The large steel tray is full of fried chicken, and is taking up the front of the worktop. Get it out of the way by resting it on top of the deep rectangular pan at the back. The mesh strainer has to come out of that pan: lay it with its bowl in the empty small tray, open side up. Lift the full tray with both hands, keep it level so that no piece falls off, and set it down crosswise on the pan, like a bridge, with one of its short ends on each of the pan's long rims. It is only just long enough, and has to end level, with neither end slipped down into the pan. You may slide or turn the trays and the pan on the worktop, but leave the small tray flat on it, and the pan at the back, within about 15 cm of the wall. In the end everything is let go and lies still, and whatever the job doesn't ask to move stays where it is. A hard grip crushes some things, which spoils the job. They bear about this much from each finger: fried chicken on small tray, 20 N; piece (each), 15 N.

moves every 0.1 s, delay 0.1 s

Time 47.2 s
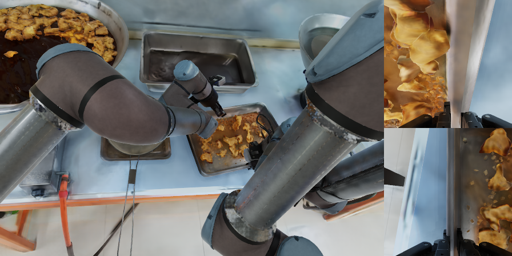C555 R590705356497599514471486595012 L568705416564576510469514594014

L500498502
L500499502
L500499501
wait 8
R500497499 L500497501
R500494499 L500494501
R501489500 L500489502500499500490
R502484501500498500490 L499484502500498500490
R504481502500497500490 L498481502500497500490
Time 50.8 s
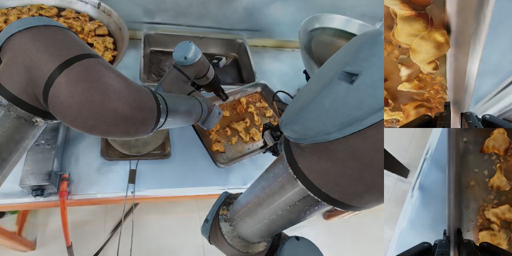C555 R596681362495599513454486588012 L563681417561576521453514587013

R503492502 L499493501
R502495501 L500496501
R502497500
R501498500
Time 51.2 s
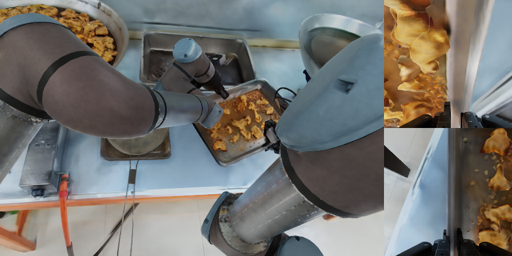C555 R596679362495599513452486587012 L563678417561576522451514586013

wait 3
R501499506500498500490 L496501504501498500490
R500498511500496500490 L492502508501496500490
R499498517500495500490 L489502512501494500490
R499498521500494500490 L486501514500493500490
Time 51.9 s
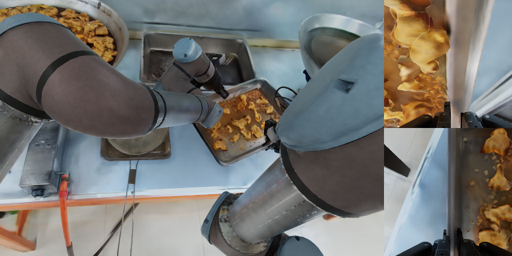C555 R596678363494599513451486586012 L562678417561576523450514586013

R498498523500493500490 L484501516500492500490
R498498523500493500490 L484500515500492500490
R498498524500493500490 L484500515500492500490
R498498524500493500490 L484499516500492500490
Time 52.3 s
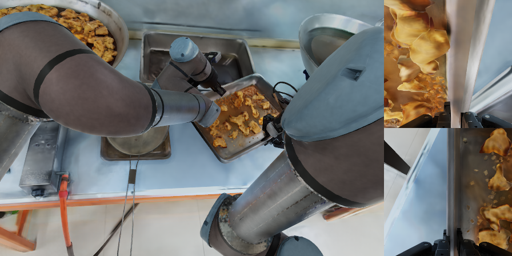C555 R596678368494599513447486584012 L559678420559576526446514583013

R498498525500493500490 L484499516500492500490
R498498524500493500490 L485499515501493500490
R498498524500493500490 L485499515501493500490
R498498524500493500490 L485499515501493500490
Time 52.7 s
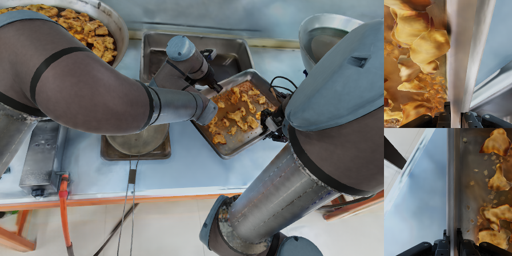C555 R595678374493599513442486580012 L555678424557576530440514579013

R498498524500493500490 L485499515500493500490
R498498523500493500490 L486499514500493500490
R498498524500493500490 L486500514500493500490
R498498524500493500490 L486499515500492500490
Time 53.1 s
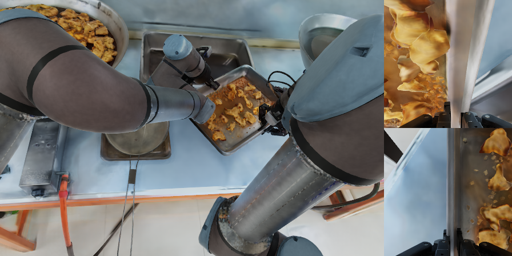C555 R594677379492599512437486576012 L551678427556576533436514576013

R498498525500493500490 L486499515501492500490
R498498524500493500490 L486499514501493500490
R498499524500493500490 L486500514501493500490
R498499524500493500490 L486500514500493500490
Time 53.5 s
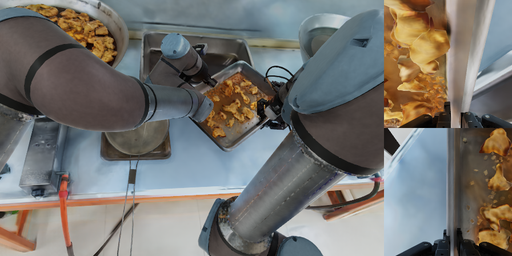C555 R594677385491599512433486573012 L548677430554576536432514572013

R498499525500493500490 L486500514500493500490
R498499524500493500490 L487500514500493500490
R498499524500493500490 L488500514500493500490
R498499524500493500490 L488500514500493500490
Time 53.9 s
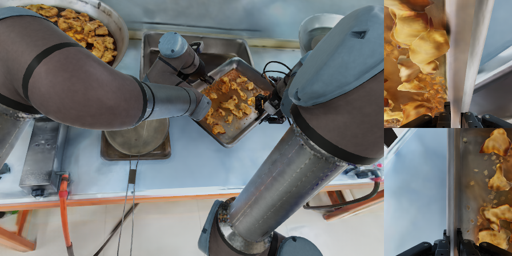C555 R593677391491599511429486569012 L545677433551576539428514568013

R498499524500493500490 L488500514500492500490
R498499523500494500490 L488501513500493500490
R498499523500494500490 L488502513500493500490
R498500524500494500490 L488502513501493500490
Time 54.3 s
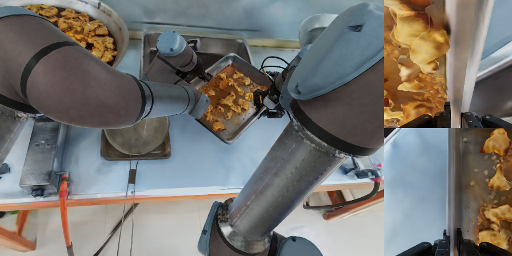C555 R592677396490599511425486565012 L542677436549576542424514564013

R498500524500493500490 L488502514501493500490
R498500524500493499490 L489502513501493500490
R498500524500493499490 L489503513500493500490
R497500524499493500490 L489503513500493500490
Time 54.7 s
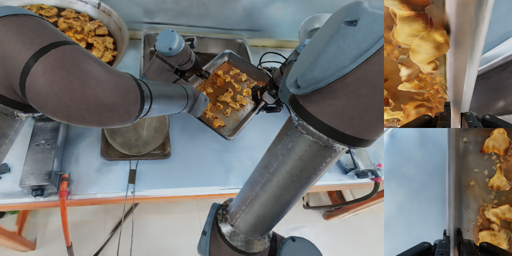C555 R591677402490599510422485560012 L539676438547576545421513560013

R498500524499494500490 L489503513500493500490
R498500523499494500490 L489503512500493500490
R497500523500494500490 L489503512500493500490
R497500523500494500490 L489503513500493500490
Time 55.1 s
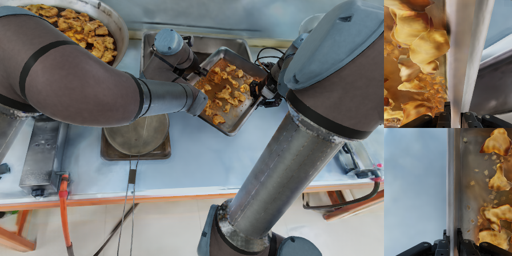C555 R590677407489599509419486557012 L536676441545576547418513556013

R497500524500494500490 L489504513500493500490
R497500523500494500490 L490504512500494500490
R497500523500494500490 L490504512500493500490
R497500524500493500490 L490504512500493500490
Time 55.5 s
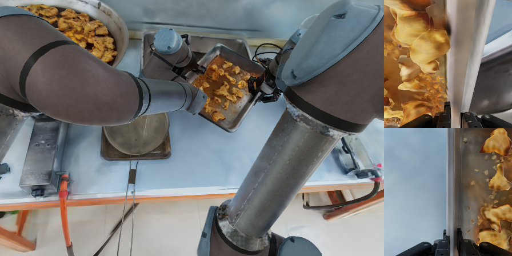C555 R589677413489599509416486552012 L534676444542576550415514551013

R497500524500493500490 L490504512500493500490
R497500523500494500490 L490504512500494500490
R497500524500494500490 L490504512500494500490
R497500524500494500490 L490504512500494500490
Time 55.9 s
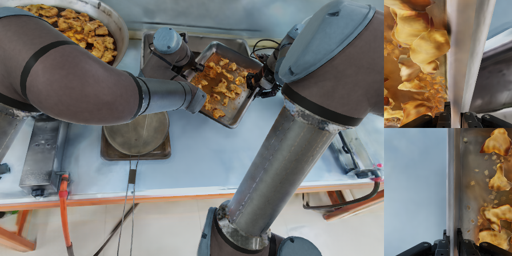C555 R589677418488599508413486547012 L531676446539576552412514546013

R497500524500494500490 L490504512500493500490
R497500523500494500490 L490504511500493500490
R497500524500494500490 L490504511500493500490
R497500524500494500490 L490504511500493500490
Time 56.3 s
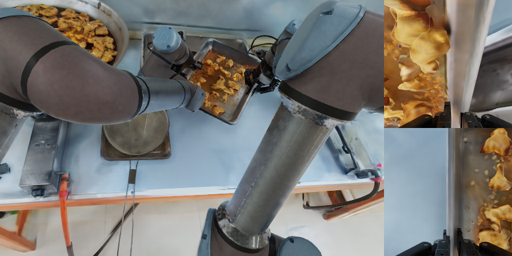C555 R588677424488599508411486543012 L529676449537576554410514542013

R497500524500493500490 L490504512500493500490
R497500523500494500490 L491504511500494501490
R497500524500494500490 L491505512500494501490
R496500524500494500490 L491505512500494501490
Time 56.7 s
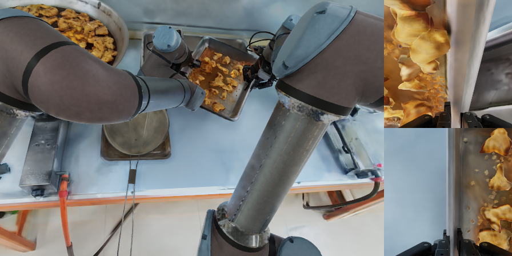C555 R587677430488599507409486538012 L527676451534576556408514537013

R496500524500494500490 L491505512500493500490
R497500523500494500490 L491505511500493500490
R496500524500494500490 L491505511500493500490
R496500524500494500490 L491505511500493500490
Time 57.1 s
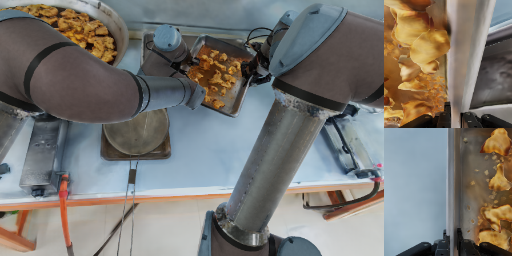C555 R585677435487599506407486534012 L525676454531576558406514532013

R496501524500494500490 L491505511500494500490
R496501523500494500490 L491505511499494500490
R496501523500494500490 L492505511499494500490
R496500524500494500490 L492505511499494500490
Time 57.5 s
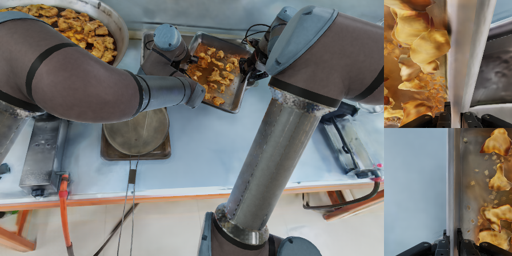C555 R584677440487599506406486530012 L523676456529575559405514528013

R496500525500493500490 L492505511500493500490
R496500524500494500490 L492505510500494501490
R496500524500494500490 L492505510500494501490
R496500524500494500490 L492505510500494501490
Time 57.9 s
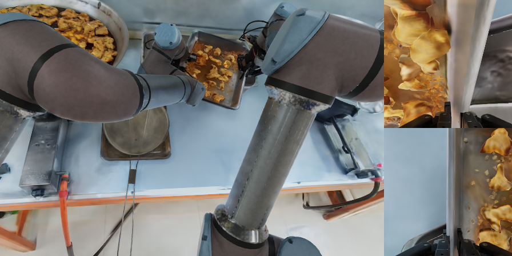C555 R583678446487599505404486524012 L521677459525576560404514523013

R496500524500494500490 L492505511500493500490
R496500523500494500490 L493505510500494500490
R496500523500494500490 L493506510500494500490
R496501523500494500490 L493506510500494500490
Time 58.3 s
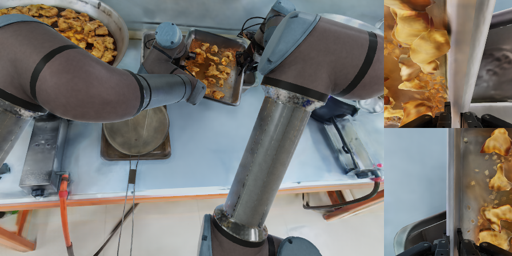C555 R582678452486599504403486519012 L519677461522576562403514518013

R496501524500494500490 L492506511500493500490
R496501523500494500490 L493505510500494500490
R495501524500494500490 L493505510500493500490
R495500524500494500490 L493505511500493501490
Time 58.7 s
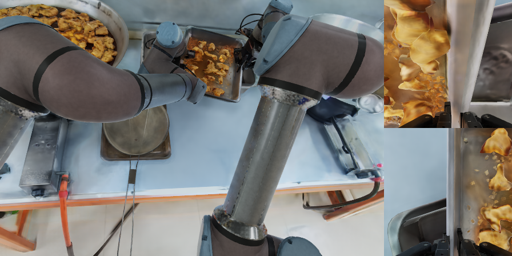C555 R581678457486599503402486515012 L517677463519575563402514514012

R495500524500494500490 L493505511500493501490
R495500523500494500490 L493505510500494501490
R495501523500494500490 L493505510499494500490
R495501523500494500490 L493506510499494500490
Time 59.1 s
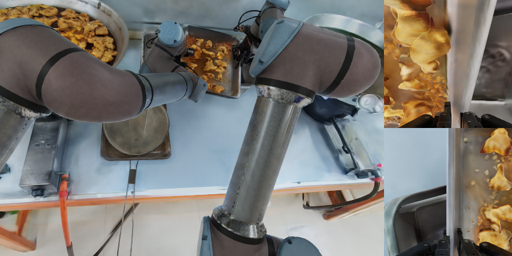C555 R579678463486599503402486510012 L516677466516575564401514508012

R495501524500494500490 L493506510499494500490
R495500523500494500490 L494506510500494500490
R495500523500494500490 L494506510500494500490
R495500524500494499490 L494506510500494500490
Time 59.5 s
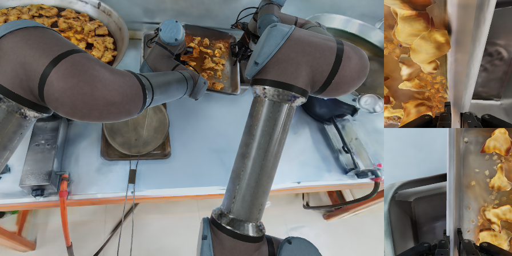C555 R578679468486599502401486505012 L514677468513576564401514504012

R495500524500494499490 L493506510500494500490
R495501523500494499490 L494506510500494500490
R495501522500495500490 L494505510500494501490
R495501521500495500490 L495505509500494501490
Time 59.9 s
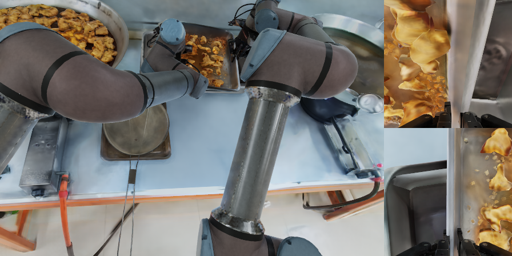C555 R576679473486599501401486500012 L512678470510576565401514499012

R496501520500495500490 L495505509500494501490
R496500519500495500490 L495505508500495500490
R496500517500496500490 L496505508500495500490
R497500513500497500490 L496505506500496500490
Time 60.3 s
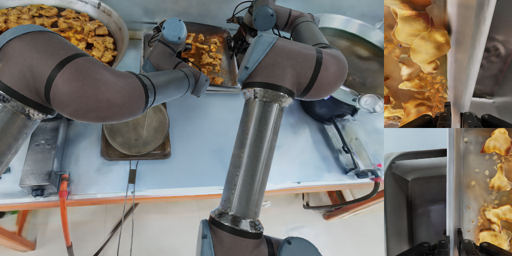C555 R575679478486599501401486496012 L511678472507575565401514495012

R497501512500497500490 L496506505500497500490
R497501511 L497506505500497500490
R498501511500497500490 L497507505
R498501511 L497507504499497500490
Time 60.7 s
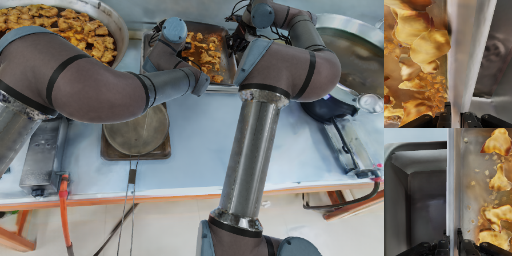C555 R574679481486599500401486493012 L510678474505575565401514492012

R498501509 L498507504
R499502508501498500490 L498507503
R499502507 L498508503500498501490
R499503506 L498509502
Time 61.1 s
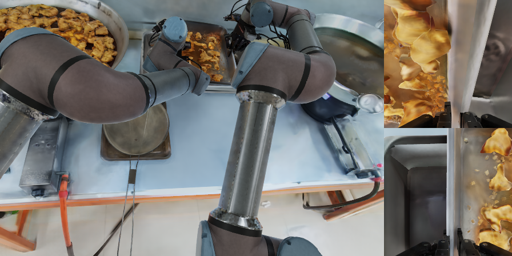C555 R573680483486599500401486492012 L510678475504576565401514490012

R499503506501498500490 L498509502
R500502505 L499508502
R500502505 L499508501500498500490
R501502504 L500509501
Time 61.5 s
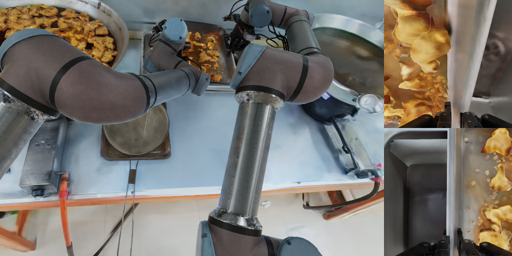C555 R573681484486599500401486490012 L509679475504575566402514489012

R501503503 L500509501
R501503503 L500509501
R501503502 L500509500
R501503502 L500509500
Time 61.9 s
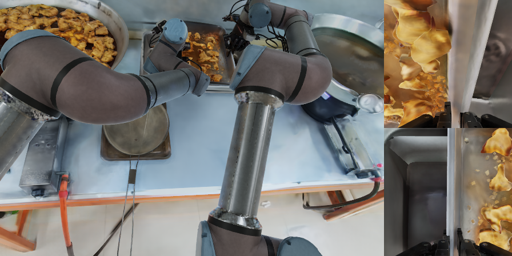C555 R572682485486599500402486490012 L509680476503575566402514488012

R501503502 L500509500
R501503502 L500509500
R501503502 L500509500
R501503501 L500509500
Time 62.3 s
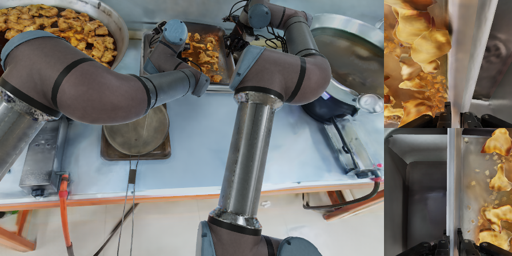C555 R572683485486599500402486490012 L509681476503575566402514488012

R501503501 L500509500
R501503501 L500509500
R501503501 L500508500
R501502501 L500507500
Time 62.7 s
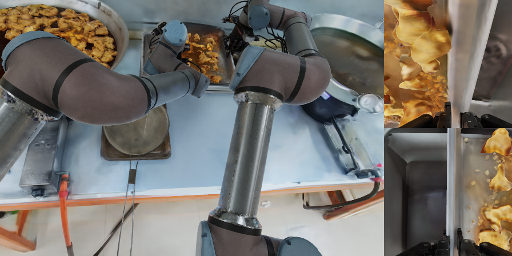C555 R572683485486599500402486490012 L509682476503575566402514488012

L500507499
L500507499
L500506499
R500500500 L500500500
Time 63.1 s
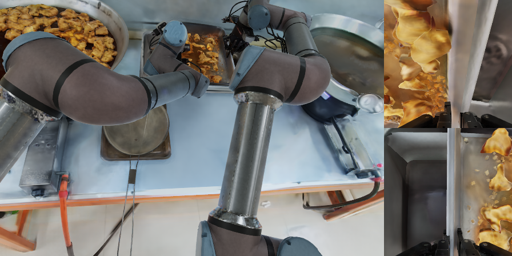C555 R572683485486599501402486490012 L509682476503575566402514488012

L500500500
hold
hold
R500500500500500500526 L500498500500500500525
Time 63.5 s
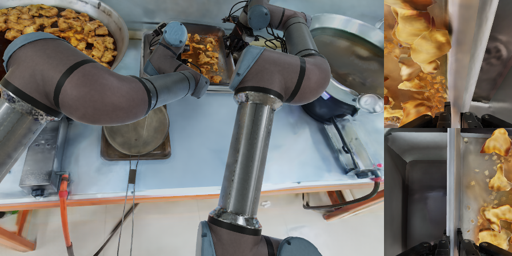C555 R572683485486599501402486490012 L509683476503575566402514488013

R500500500500500500526 L500498500500500500525
R500500500500500500526 L500498500500500500525
R500500500500500500526 L500498500500500500525
R500499500500500500525 L502498500500500499518
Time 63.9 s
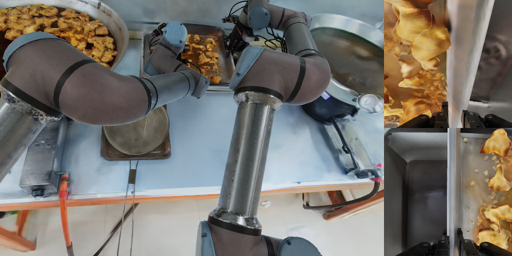C555 R572683485486599501402486490013 L509683476502575566402514488019

R500499500500500500506 L502498500
L502498500
L502498500
L501498500
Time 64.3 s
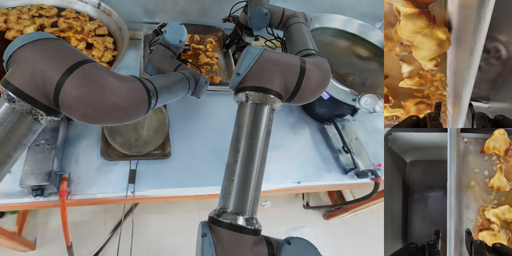C555 R572683485486599500402486490038 L509683476503576565402514488038

L501498500
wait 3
R501494499 L499493499
R501488498 L498488497
R502482497 L498483496
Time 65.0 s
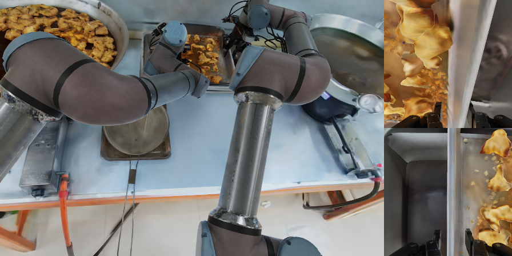C555 R572683485486599500402486490038 L509682476503575566402515488038

R503479496 L497481495
R504478495 L497480495
R504477495 L497479494
R504477495 L497479494
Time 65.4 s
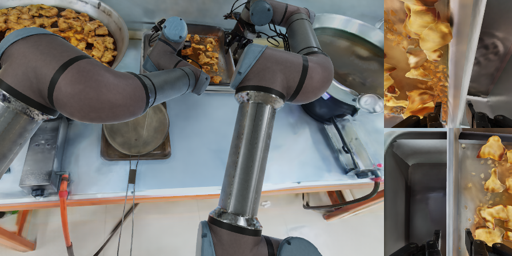C555 R573678485486599501402486490038 L509677475503575566402515488038

R504477495 L497479494
R504477495 L496479494
R504476495 L496479494
R505475495 L496478494
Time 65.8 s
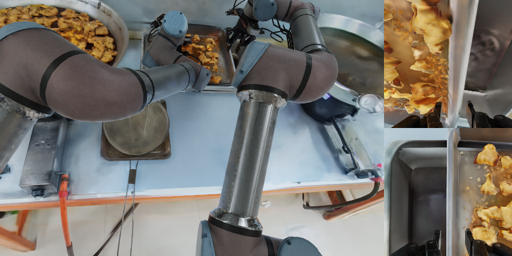C555 R574673483486599500402486490038 L508672474503575566402515488038

R505476495 L497479494
R504482497 L497484495
R503487498 L498490496
R502493499 L499496497
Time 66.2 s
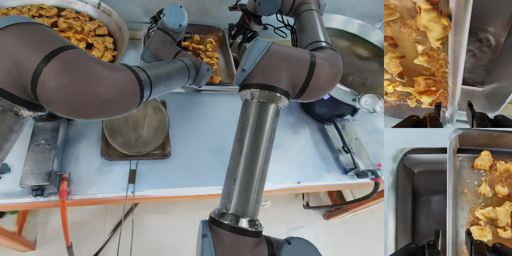C555 R575668482486599500402486490038 L507667473503575566402515488038

R501496499 L499499498
R501498500
R500498500
hold
